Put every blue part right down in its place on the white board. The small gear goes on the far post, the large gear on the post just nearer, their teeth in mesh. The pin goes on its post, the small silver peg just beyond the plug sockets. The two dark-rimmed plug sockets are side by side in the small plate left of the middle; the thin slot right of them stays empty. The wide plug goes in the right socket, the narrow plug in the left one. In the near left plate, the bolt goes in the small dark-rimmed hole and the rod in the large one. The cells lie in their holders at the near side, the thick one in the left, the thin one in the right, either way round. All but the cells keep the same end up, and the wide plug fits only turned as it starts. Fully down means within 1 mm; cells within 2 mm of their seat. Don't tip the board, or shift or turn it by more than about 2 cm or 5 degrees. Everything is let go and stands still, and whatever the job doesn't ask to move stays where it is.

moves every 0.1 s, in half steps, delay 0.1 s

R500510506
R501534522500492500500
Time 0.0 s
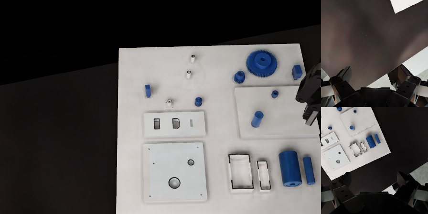C562 R555623304500600499592500461085 L439622263502600500592498461085

R501574543500484500500
R501622562500474500500
R498668574500466500500
R497706573500460500500
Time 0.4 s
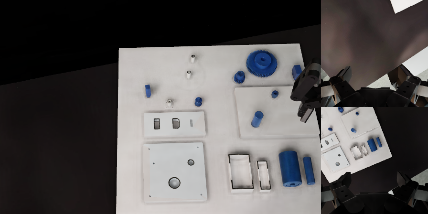C562 R556630309500600500594500466085 L439622263502600500592498461085

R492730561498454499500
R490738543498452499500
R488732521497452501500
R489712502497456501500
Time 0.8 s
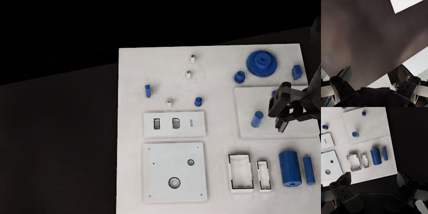C562 R555655318500600501599500483085 L439622263502600500592498461085

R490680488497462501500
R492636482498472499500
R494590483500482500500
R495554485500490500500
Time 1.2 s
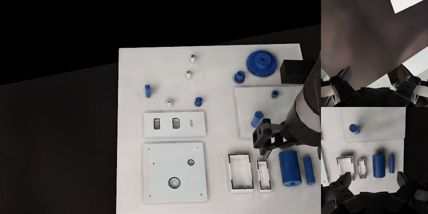C562 R554677318500600501600500499085 L439622263502600500592498461085

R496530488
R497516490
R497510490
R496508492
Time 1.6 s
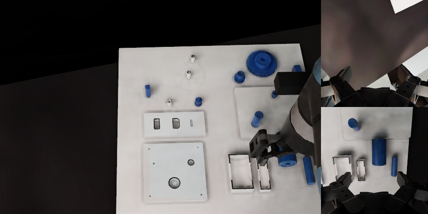C562 R554681318500600501600500502085 L439622263502600500592498461085

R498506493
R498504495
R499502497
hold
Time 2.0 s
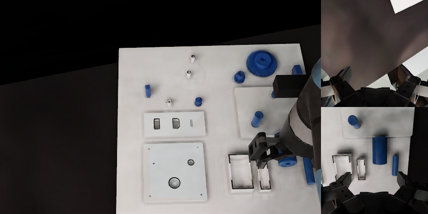C562 R554682317500600501600500502085 L439622263502600500592498461085

hold
hold
R504500512500500500484
R506500524500500500484
R514500543500500500460
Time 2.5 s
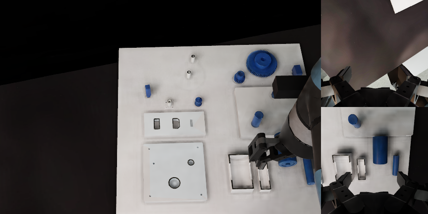C562 R554682317500600500600500502085 L439622263502600500592498461085

R520500563500500500460
R520502567500500500472
R521504565500500500476
R516504550500500500488
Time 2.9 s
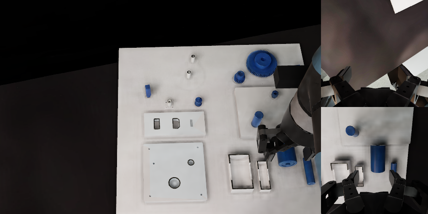C562 R555683322500600500600500503051 L439622263502600500592498461085

R513502535
R509500522
R507498515
R505496510
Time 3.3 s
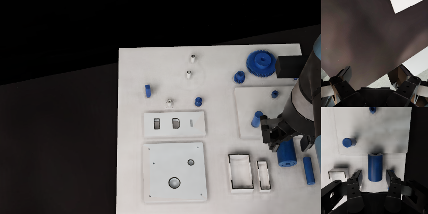C562 R556683326500600499600500503045 L439622263502600500592498461085

R505496510
R504496508
R502496505
hold
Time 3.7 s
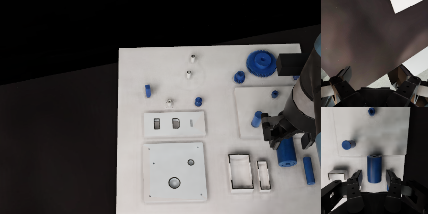C562 R557683327500600499600500503045 L439622263502600500592498461085

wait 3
R499508497
R499514497
R499526497
R500538496
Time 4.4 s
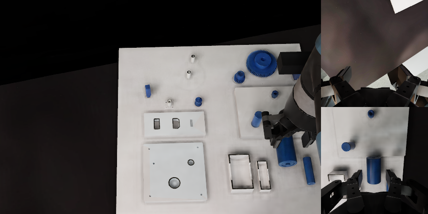C562 R557683328500600500600500503045 L439622263502600500592498461085

R500540496
R500540496
R500532496
R500526496
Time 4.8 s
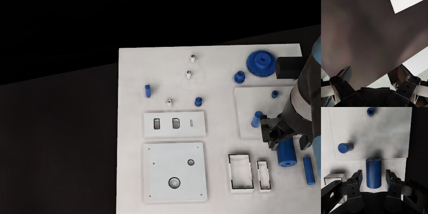C562 R557687328500600500600500503045 L439622263502600500592498461085

R500518494
R498512493
R498510493
R498508493
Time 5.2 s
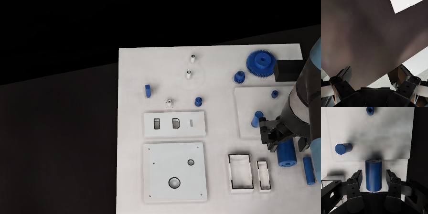C562 R557689328500600500600500503045 L439622263502600500592498461085

R500506494500500500460
R500506494500500500460
R500504496500500500460
hold
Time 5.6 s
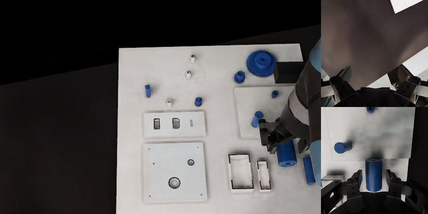C562 R557690328500600500600500503039 L439622263502600500592498461085

R500500500500500500468
R501496498500500500469
R501496498500500500469
R501496498500500500469
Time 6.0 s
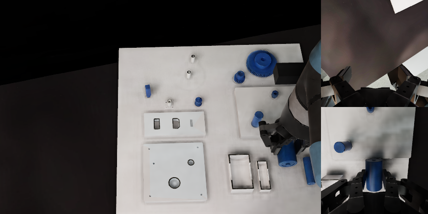C562 R557690327500600500600500503031 L439622263502600500592498461085

R501496498
hold
hold
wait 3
R499494502
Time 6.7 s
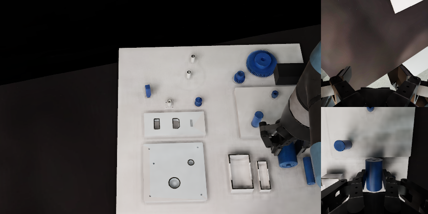C562 R557689327500600500600500503031 L439622263502600500592498461085

R499488502
R499476502
R499464504
R497454503
R495448502
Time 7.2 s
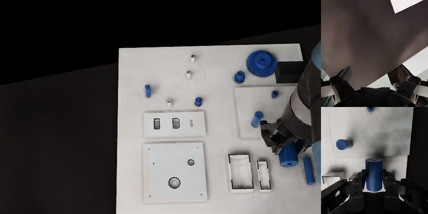C562 R557687327500600500600500503031 L439622263502600500592498461085

R477452494
R457458484
R432472471
R410484461
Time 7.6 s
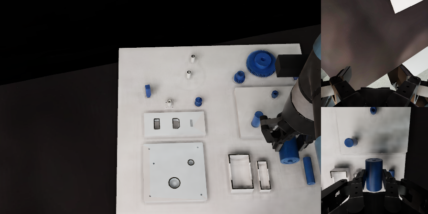C562 R555682326500600500600500502031 L439622263502600500592498461085

R399498455
R393508448500498500490
R406514453
R419516460
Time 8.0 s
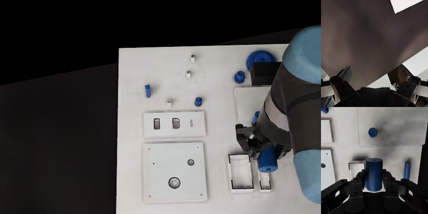C562 R544681321500600500600500502031 L439622263502600500592498461085

R444512473
R464510482
R480508491
R489506494
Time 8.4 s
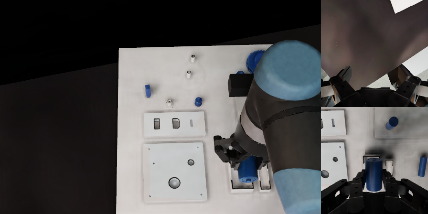C562 R537682317500600500600500503031 L439622263502600500592498461085

R492506497
R496504499
R498504499
hold
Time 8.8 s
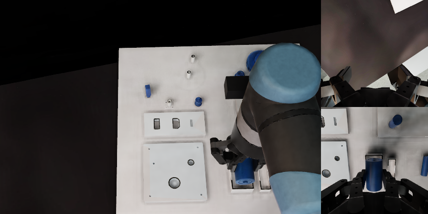C562 R535682316500600500600500503031 L439622263502600500592498461085

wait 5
R502502501
R502504501
R502504501
R500506500
R500506500
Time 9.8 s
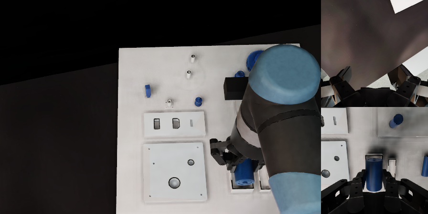C562 R535683316500600500600500503031 L439622263502600500592498461085

R500506500
R500504500
R500504500
R500504500
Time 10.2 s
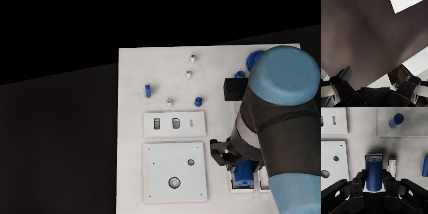C562 R535683316500600500600500503031 L439622263502600500592498461085

R500504500
R500506500
R500504500
R499504502
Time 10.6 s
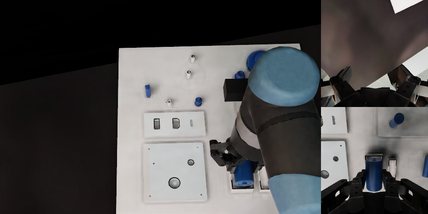C562 R535684316500600500600500503031 L439622263502600500592498461085

R499504502
R499504502
R500504500
R500504500
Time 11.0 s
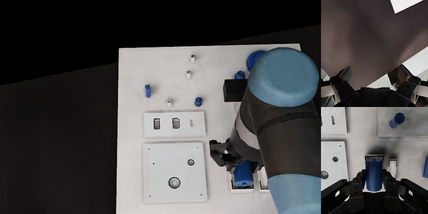C562 R535685317500600500600500503031 L439622263502600500592498461085

R500506500
R500506500
R500506500
R500506500
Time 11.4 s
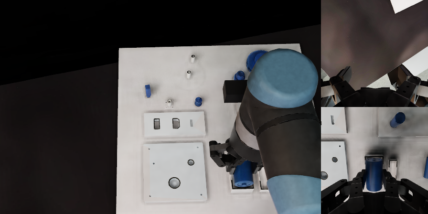C562 R535685317500600500600500503031 L439622263502600500592498461085

R500506500
R500506500
R500508500
R500508500
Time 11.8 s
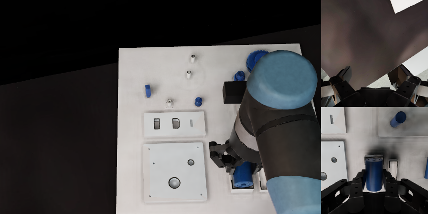C562 R535686317500600500600500503031 L439622263502600500592498461085

R500508500
R500506500
R500506500
R500506500
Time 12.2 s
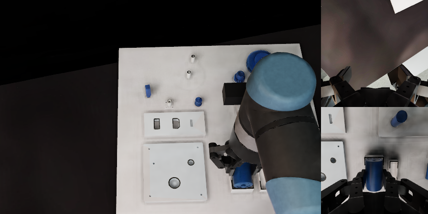C562 R535687316500600500600500503031 L439622263502600500592498461085

R500506500
R500506500
R500508500
R500506500
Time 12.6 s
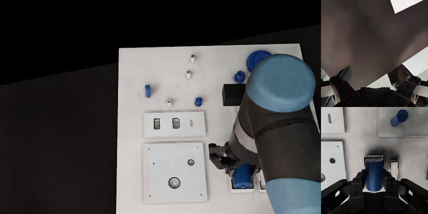C562 R535688316500600500600500503031 L439622263502600500592498461085

R500506500
R500506500
hold
hold
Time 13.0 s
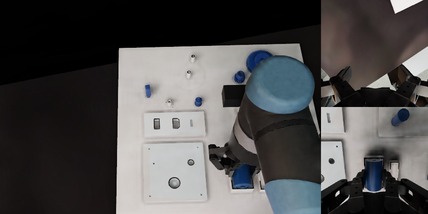C562 R535689316500600500600500503031 L439622263502600500592498461085

hold
hold
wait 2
R499498502500500500514
R499498502500500500509
